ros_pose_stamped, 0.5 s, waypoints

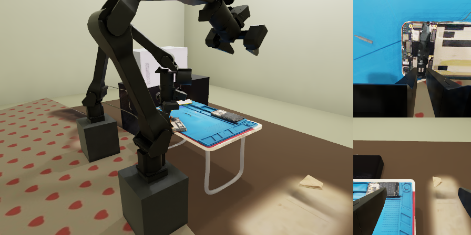R 352 -243 305, 79 2 -61, 3 -100 0, 86. L 242 38 26, -2 1 -100, -36 -93 0, 8. Camera -229 -674 346, 56 75 -36, 80 -60 0
right_pose: {position: {x: 0.3521, y: -0.2430, z: 0.3048}, orientation: {x: -0.897, y: -0.012, z: -0.443, w: 0.005}}
right_gripper: {position: 0.0858}
left_pose: {position: {x: 0.2417, y: 0.0380, z: 0.0257}, orientation: {x: -0.983, y: 0.184, z: 0.013, w: 0.005}}
left_gripper: {position: 0.0082}

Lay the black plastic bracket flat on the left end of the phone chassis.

right_pose: {position: {x: 0.3521, y: -0.2431, z: 0.3049}, orientation: {x: -0.896, y: -0.012, z: -0.443, w: 0.005}}
right_gripper: {position: 0.0860}
left_pose: {position: {x: 0.2407, y: 0.0374, z: 0.0226}, orientation: {x: -0.983, y: 0.184, z: 0.011, w: 0.004}}
left_gripper: {position: 0.0236}
